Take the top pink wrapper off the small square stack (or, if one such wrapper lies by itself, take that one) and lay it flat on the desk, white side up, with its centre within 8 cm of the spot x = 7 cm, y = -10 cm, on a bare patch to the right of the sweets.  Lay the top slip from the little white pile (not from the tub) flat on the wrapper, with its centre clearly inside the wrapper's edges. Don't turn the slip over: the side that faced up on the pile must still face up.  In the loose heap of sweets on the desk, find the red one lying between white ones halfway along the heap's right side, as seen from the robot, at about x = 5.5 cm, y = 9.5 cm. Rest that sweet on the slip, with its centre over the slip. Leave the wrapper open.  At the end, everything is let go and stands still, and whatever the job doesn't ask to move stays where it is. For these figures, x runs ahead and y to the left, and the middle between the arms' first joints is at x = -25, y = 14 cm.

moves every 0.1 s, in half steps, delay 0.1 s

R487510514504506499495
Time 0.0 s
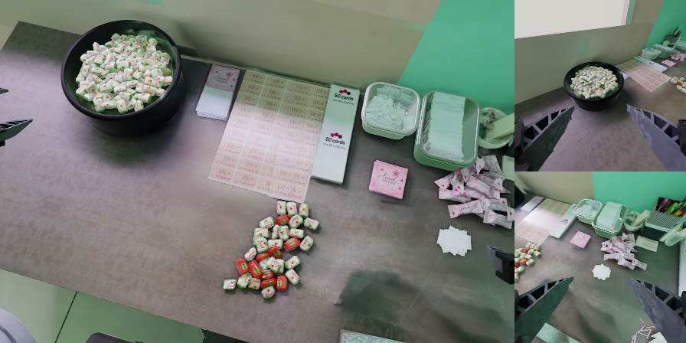C567 R603668285488583555599503516082e600578183 L394663344559556557569500428083e370602234

R473522531508510500494
R441542555515516500483
R426556574520524498486
R404566578523522500478
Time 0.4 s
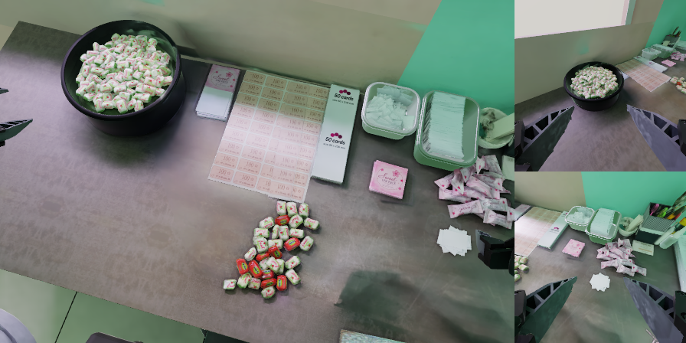C567 R597675296501576565600498500065e602585189 L394663344559556557569500428083e370602234

R403570580523522500484
R399572582521524502478
R399572582521524502485
R408570577521522502479
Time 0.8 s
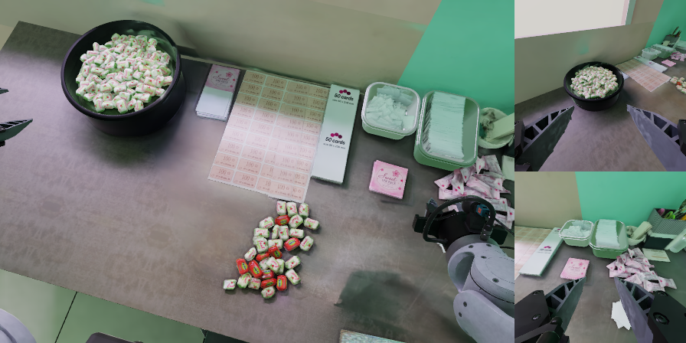C567 R584686310517564575598496481040e604601204 L394663344559556557569500428083e370602234

R412572569520522503486
R437568554509512502493
R450564542
R479542527
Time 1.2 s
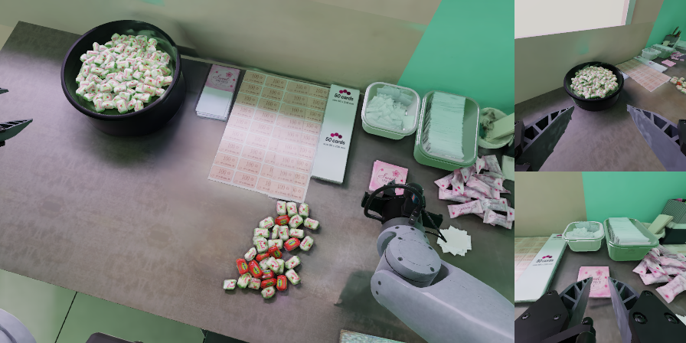C567 R572699323526556578595499469023e598621221 L394663344559556557569500428083e370602234

R486530517
R493516506
R496506501
hold
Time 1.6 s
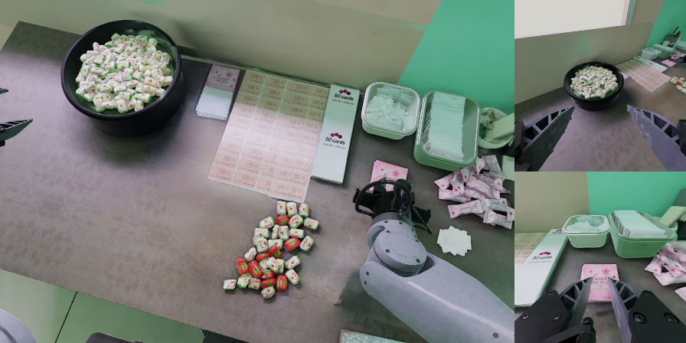C567 R570704326526556578595499469023e595625225 L394663344559556557569500428083e370602234

hold
R499502502
R500504506501498502500
R501504504
R504502505
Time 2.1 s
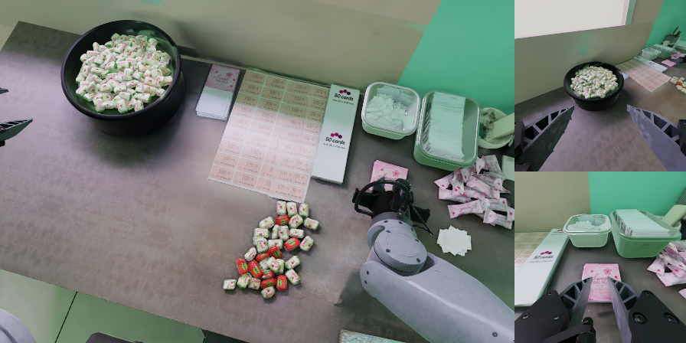C567 R569704327525556579595500470023e595626225 L394663344559556557569500428083e370602234

R504504507
R502504508
R503502510
R500500508
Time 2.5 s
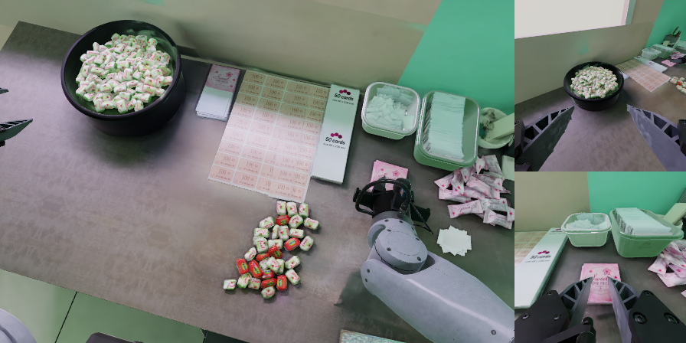C567 R570706327525557579595500470023e595626225 L394663344559556557569500428083e370602234

R502500508500498500500
R502502508
R505502509
R503504510
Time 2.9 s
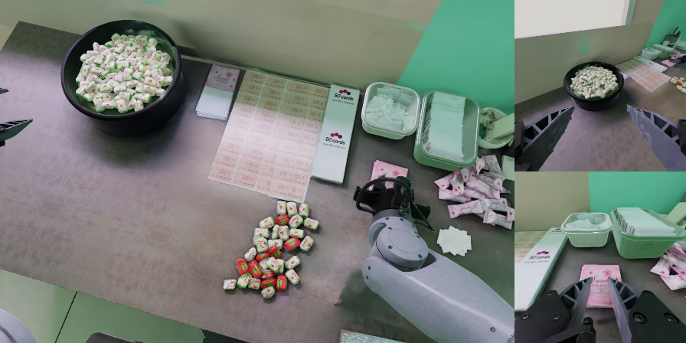C567 R570706329524557579596500471023e594626226 L394663344559556557569500428083e370602234

R502502508
R502502506
R502502508
R500502506
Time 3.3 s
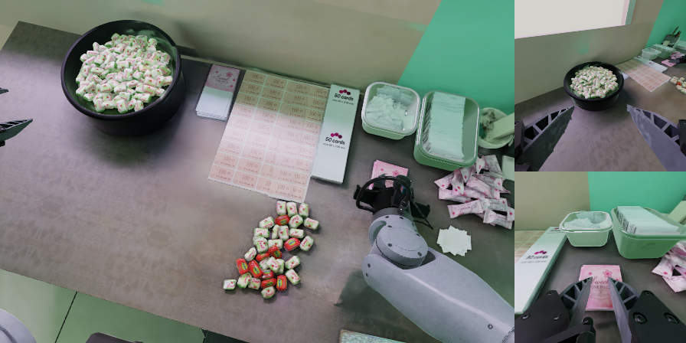C567 R570707330524557579596500471023e594627227 L394663344559556557569500428083e370602234

R501502504
R501504504
R501504502
R498506501
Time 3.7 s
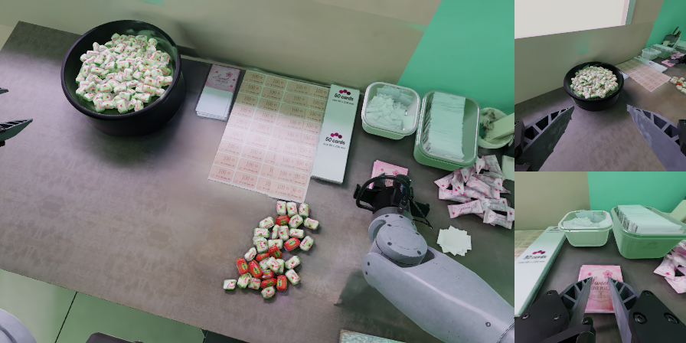C567 R571708330524557579596500471023e593627227 L394663344559556557569500428083e370602234

R500506500
R500506500
R500508500
R500500500
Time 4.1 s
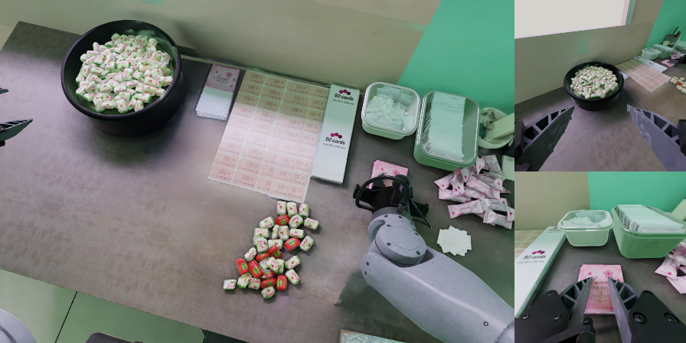C567 R571708331524556579596500471023e593628227 L394663344559556557569500428083e370602234

R500500500
hold
hold
hold
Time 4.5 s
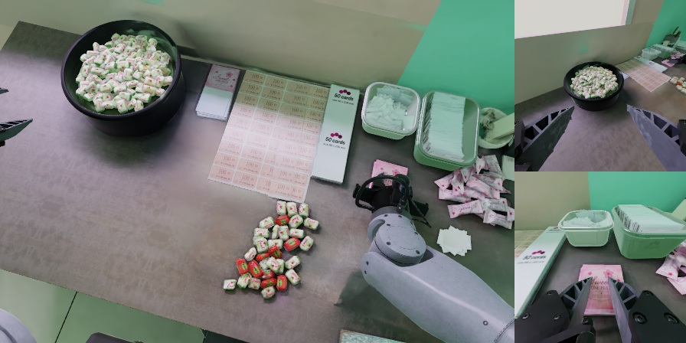C567 R570708331524556579596500471023e593628227 L394663344559556557569500428083e370602234

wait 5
R498502494
R497502490
R496502487
R496504487
R499504490
R499504490
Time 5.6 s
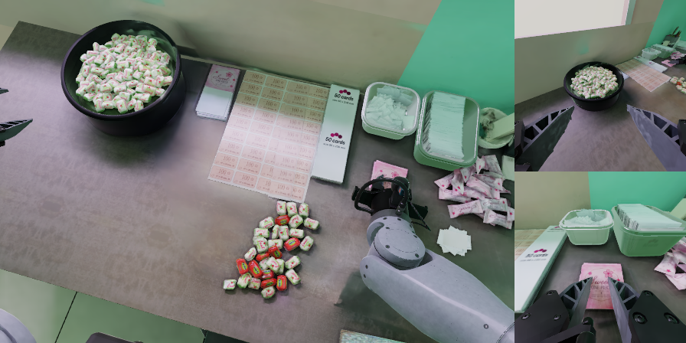C567 R570708329524556579596500471023e593628227 L394663344559556557569500428083e370602234

R499504488
R497504488
R496504487
R496504487
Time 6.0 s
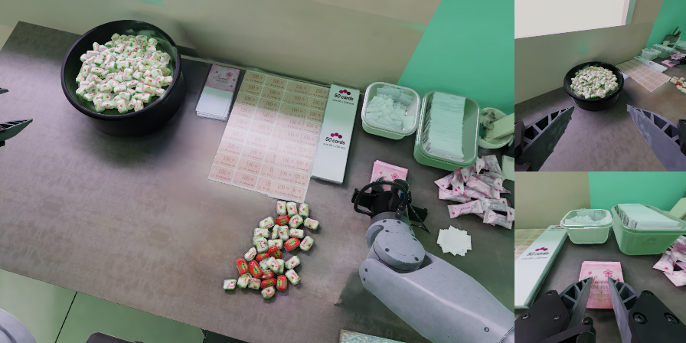C567 R569708328524556579596500471023e593627226 L394663344559556557569500428083e370602234

R499506488
R499506488
R498506486
R498506486
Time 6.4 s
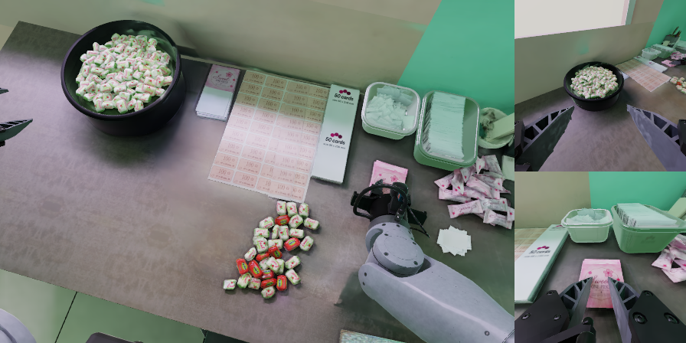C567 R569708327524556579596500471023e594627225 L394663344559556557569500428083e370602234

R498506486
R496506485
R496506485
R497506488
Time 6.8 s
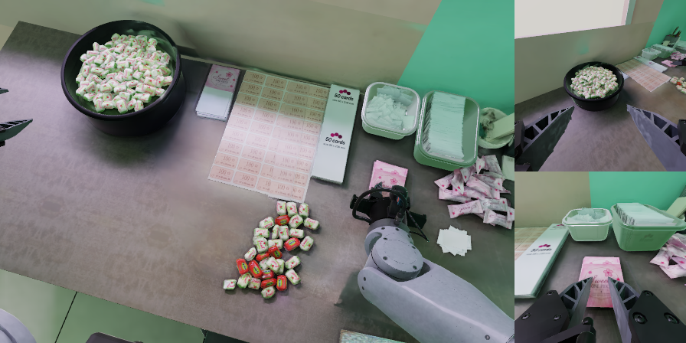C567 R568708325524556579596500471023e594627225 L394663344559556557569500428083e370602234

R500506492
R500506494
R500506494
R500500500
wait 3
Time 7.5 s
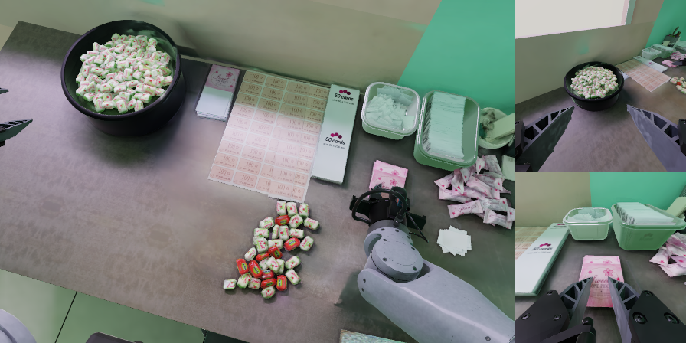C567 R568708325524556579596500471023e594627224 L394663344559556557569500428083e370602234

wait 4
R500494500
R500486500
R501486498502500499527
R501486498504500499527
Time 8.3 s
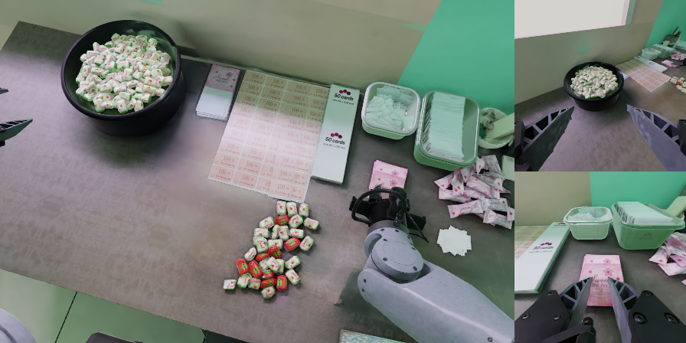C567 R568708324524557579596500471034e595627224 L394663344559556557569500428083e370602234

R499492490502500499540
R495496483502500499535
R497498482502500499522
R497500482500500500507
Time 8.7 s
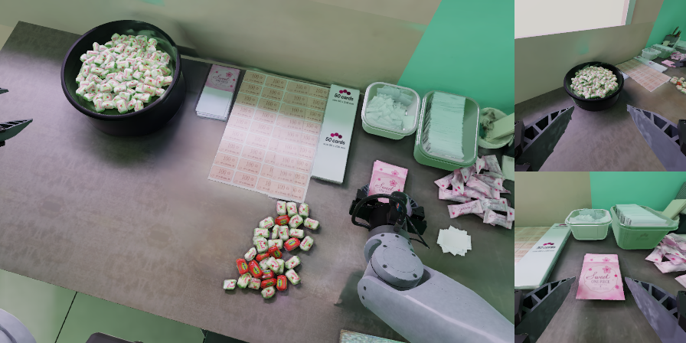C567 R568707321524556579596500471078e595626223 L394663344559556557569500428083e370602234

R499502490
R499504496
R500508500
R501510502
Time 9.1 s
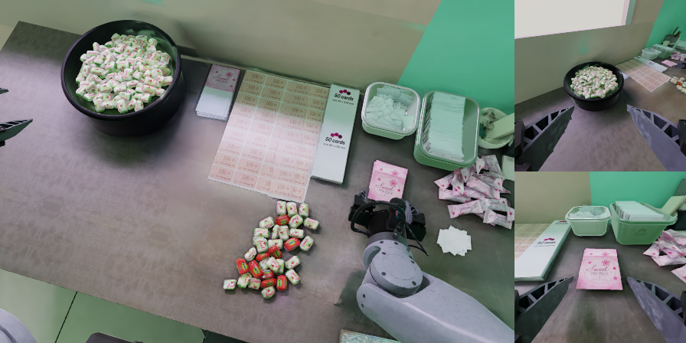C567 R567709319524557579596499471082e595626222 L394663344559556557569500428083e370602234

R499508502
R499504504
R497500505
R499498504
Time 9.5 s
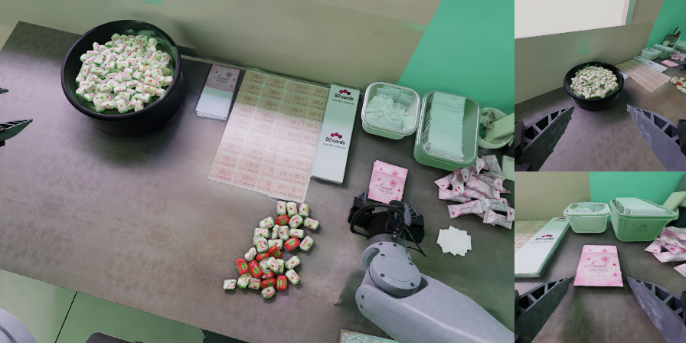C567 R567710319524557579596499471082e595627222 L394663344559556557569500428083e370602234

R499498504
R499496504
R497496505
R499496502
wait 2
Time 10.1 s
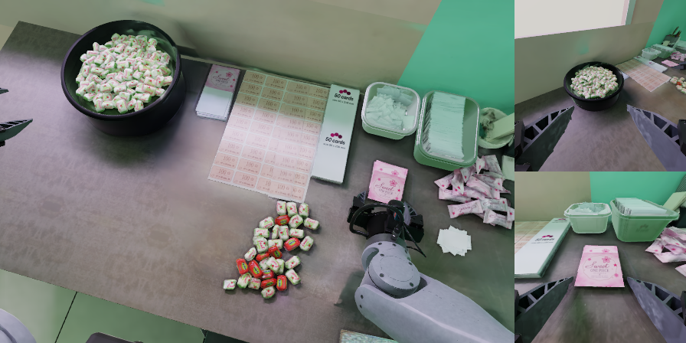C567 R567710319524556579596499471082e595627222 L394663344559556557569500428083e370602234

hold
R500498500502500499495
R500500500502500499495
R502502499500500500495
R502502499500500500495
R500502500500500500495
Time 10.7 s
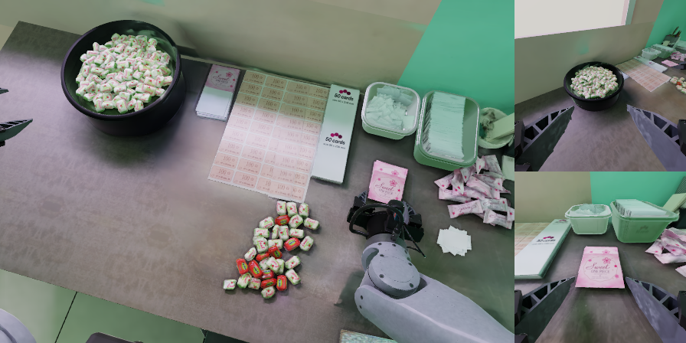C567 R567710319524556579596500471076e595627222 L394663344559556557569500428083e370602234

R500500500500500500495
R500500500500500500495
R500500500500500500495
R500500500500500500495
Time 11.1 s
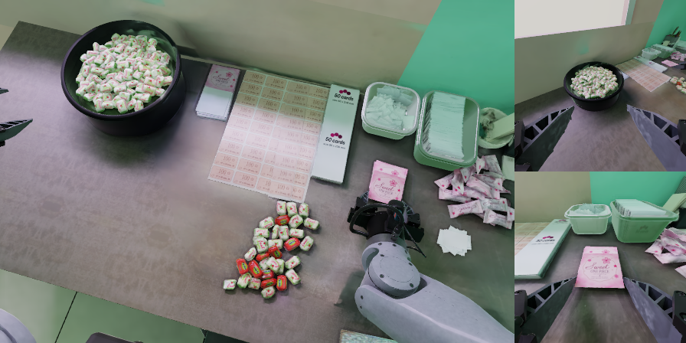C567 R567710319524556579596500471069e595627222 L394663344559556557569500428083e370602234

R500500500500500500495
R500500500500500500495
R500500500500500500495
R500500500500500500495
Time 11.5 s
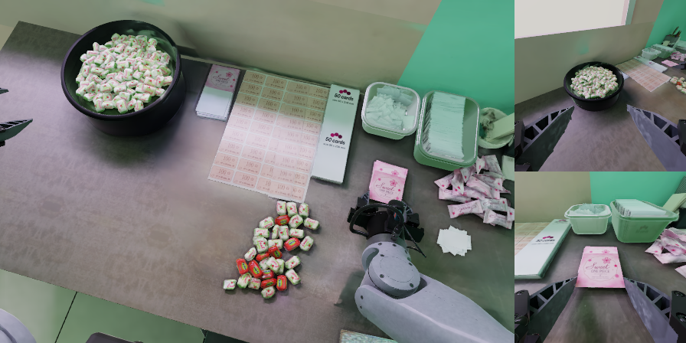C567 R567710319524556579596500471066e595627222 L394663344559556557569500428083e370602234

R500500500500500500508
hold
hold
hold
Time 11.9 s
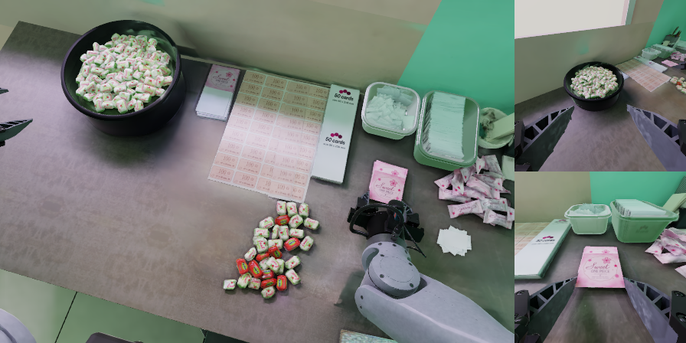C567 R567710319524556579596500471066e595627222 L394663344559556557569500428083e370602234

R499492498
R499484496
R496456485498492492500
R495432474495484483500
R497430468489472468500
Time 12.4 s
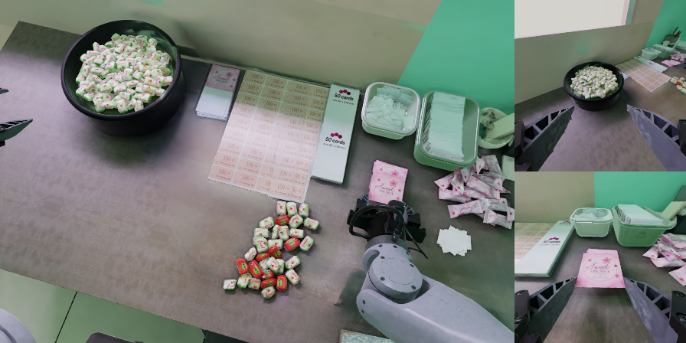C567 R566703316523556579597493477066e598622219 L394663344559556557569500428083e370602234

R501438466483462455500
R504456472481456447500
R508472477480452445500
R508482477477450444500
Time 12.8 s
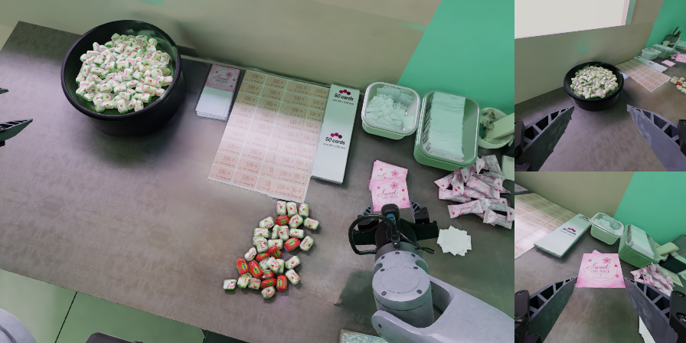C567 R565695310519560578592461508066e602614216 L394663344559556557569500428083e370602234

R510482478479452442500
R508484479479452444500
R506488479477450444500
R506488479477450444500
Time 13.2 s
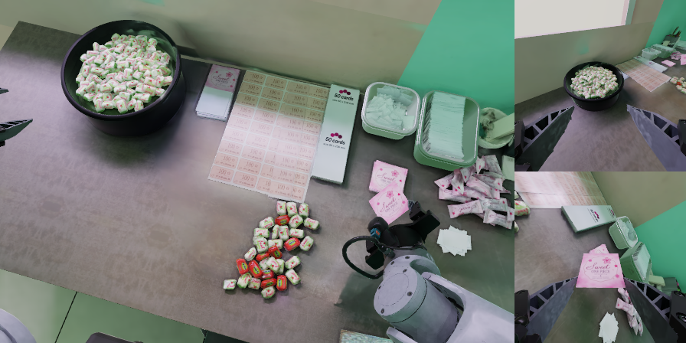C567 R566692305517565574557432547066e604607214 L394663344559556557569500428083e370602234

R506488479479452444500
R506490479485454442500
R504492478488454439500
R500496477490454438500
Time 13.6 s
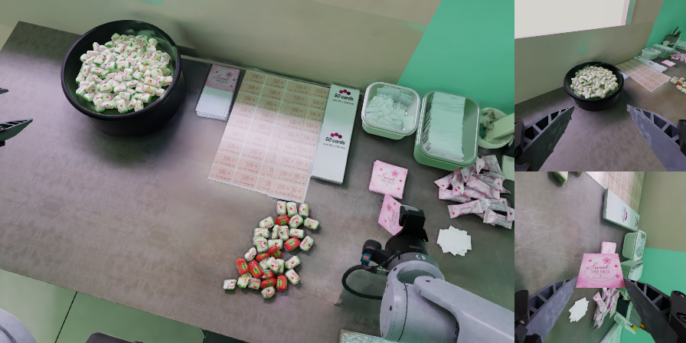C567 R568691300521568571502427569066e605603215 L394663344559556557569500428083e370602234

R496496480494454437500
R496498478496454437500e495528489
R500506465495452426500e496524499
R502512458494446416500e495516512
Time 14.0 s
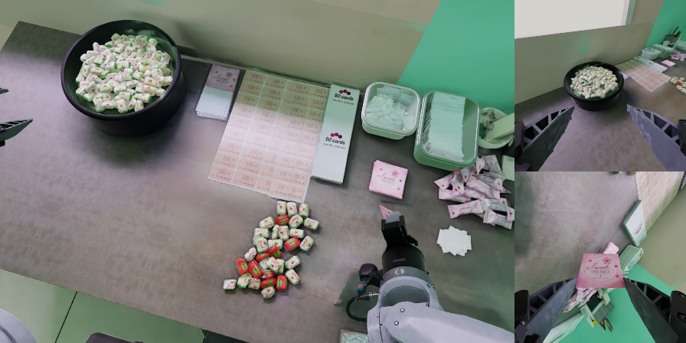C567 R567690297525561576455438564066e605603218 L394663344559556557569500428083e370602234

R500510458495440410500
R501512460494438406500
R500510465495436406500
R502516472497448426500e494524495
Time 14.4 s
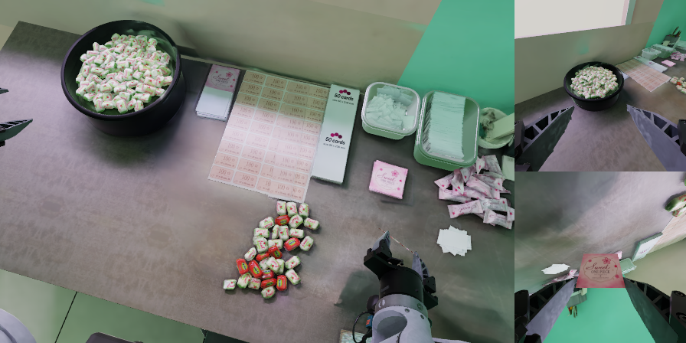C567 R567692290525549583410480539066e604606220 L394663344559556557569500428083e370602234

R502528477498466451500e495528489
R505538476497490482500
R497536484497498497500
R494528485494500502500
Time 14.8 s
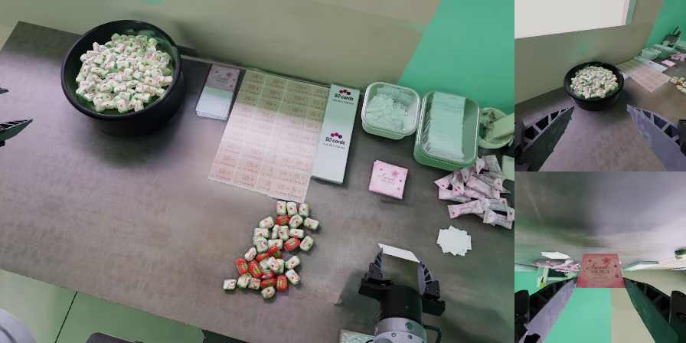C567 R567698286523545586403501526066e603610220 L394663344559556557569500428083e370602234

R491522482492500502500
R493522477487500504500
R493526475479500506500e505494482
R495522483475500507500e506486479
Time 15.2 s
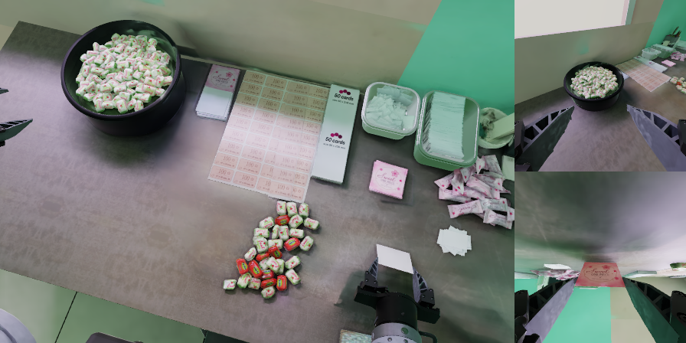C567 R566703283522552582403500525067e602611221 L394663344559556557569500428083e370602234

R497522484475500507500
R500512492481500506500
R501506498487500504500
R501500502494500502500
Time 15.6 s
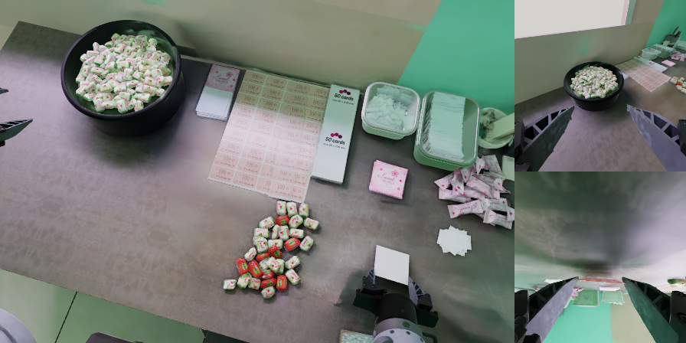C567 R565707279519567572403500525067e604608218 L394663344559556557569500428083e370602234

R501498504
hold
hold
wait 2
R501498502500500500514
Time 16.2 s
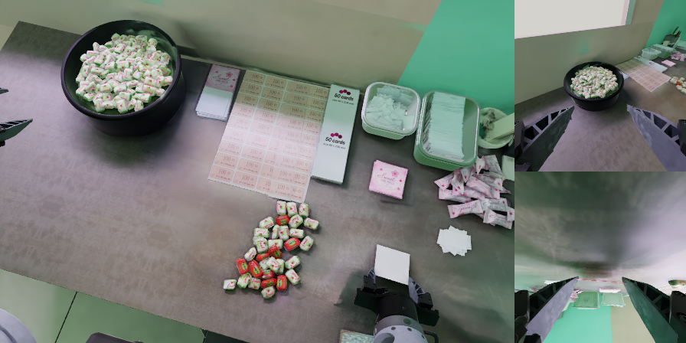C567 R565708280519568571403500525066e604607218 L394663344559556557569500428083e370602234

R500498500500500500513
R500498500500500500507
hold
hold
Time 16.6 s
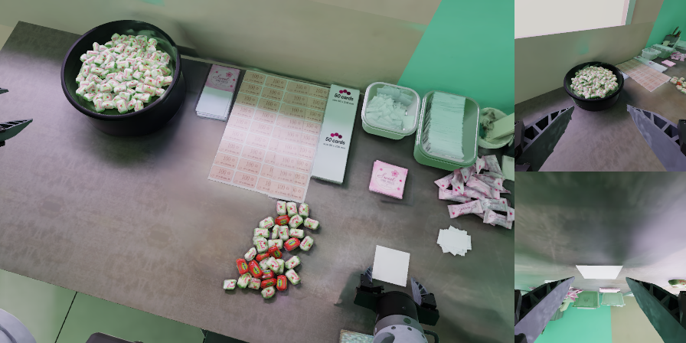C567 R565707280519568571403500525078e604607218 L394663344559556557569500428083e370602234

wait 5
R501490502
R501480504
R518470513490502503500
R535462521481502506500
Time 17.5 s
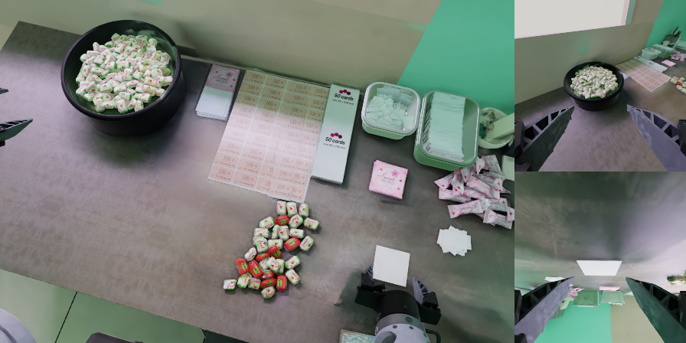C567 R565705280517572567403501525078e605603214 L394663344559556557569500428083e370602234

R566458539465502510495
R584464546450502513495
R600458565451504512495
R598466565450504513495
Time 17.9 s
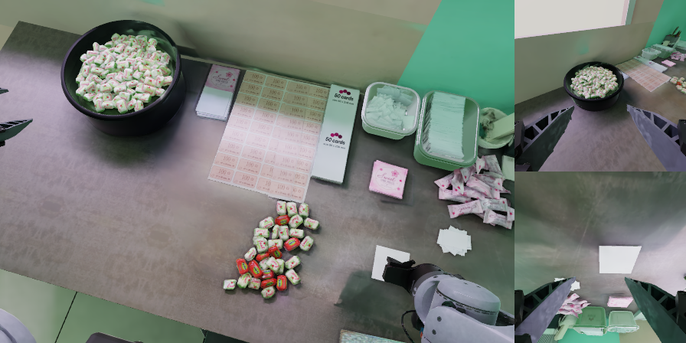C567 R579700284508593536403499525073e606595211 L394663344559556557569500428083e370602234

R588484560457502508495
R577498559464500506495
R560520543473500506495
R553530541482500503495
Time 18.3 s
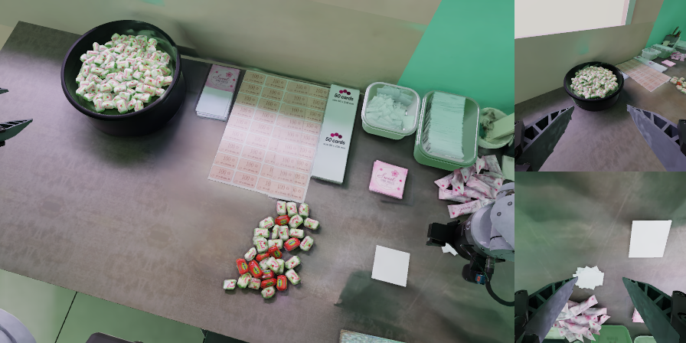C567 R593700292502600509403500526067e605593222 L394663344559556557569500428083e370602234

R533532522486500502495
R523526514492500500495
R510516505496500501495
R504506501498500499495
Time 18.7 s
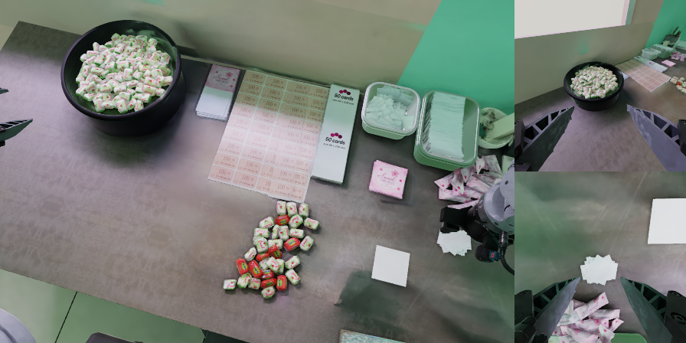C567 R600705297500600501403500526060e603595232 L394663344559556557569500428083e370602234

R499502498498500499495
hold
hold
hold
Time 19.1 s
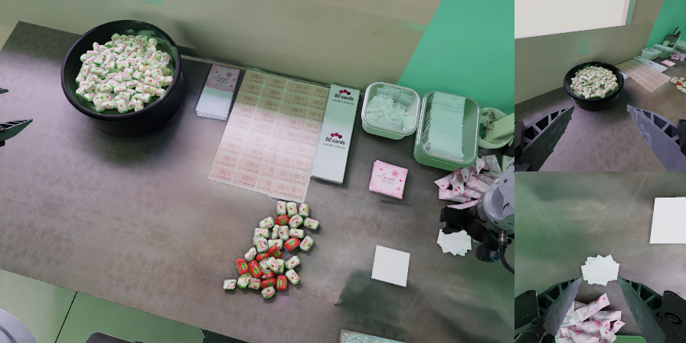C567 R600705297500600500403500526055e603596233 L394663344559556557569500428083e370602234

hold
R500506500
R500508500
R499506498
R500506500500498500500
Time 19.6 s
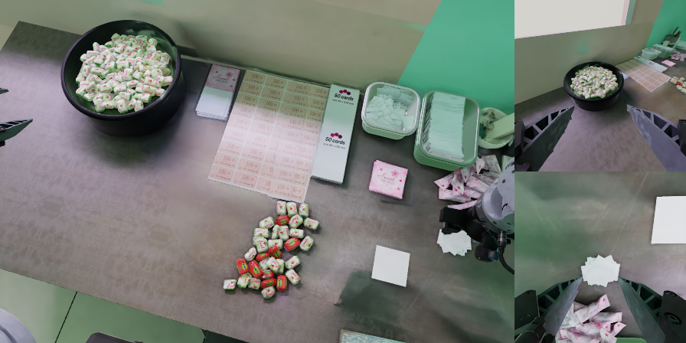C567 R600706297501600500403501526055e602596234 L394663344559556557569500428083e370602234

R500508500
R499510498e497490511
R499510498e496488514
R503502503
